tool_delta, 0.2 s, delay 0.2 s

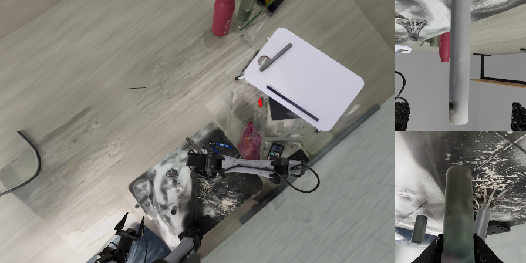R 23 955 -158, -17 82 -54, 97 4 -24, 24. L -295 923 -336, 22 45 87, -97 1 24, 78. Camera 1330, 0 100 7, 100 0 0

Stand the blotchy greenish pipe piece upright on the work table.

R505509505495499505476 L500500500500500500501
